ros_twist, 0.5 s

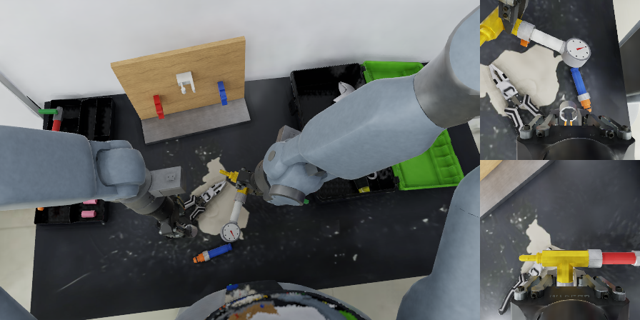R 340 -22 93, 16 27 -95, -39 -87 -31, 24. L 259 116 85, -23 -27 -94, -97 6 22, 27. Camera 111 15 940, 34 -4 -94, -12 -99 0

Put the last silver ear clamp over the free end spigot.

right_twist: {linear: {x: 0.000, y: 0.000, z: 0.000}, angular: {x: 0.00, y: 0.00, z: 0.00}}
right_gripper: {position: 0.000}
left_twist: {linear: {x: 0.114, y: -0.062, z: 0.031}, angular: {x: -0.64, y: 0.01, z: -0.26}}
left_gripper: {position: 0.000}
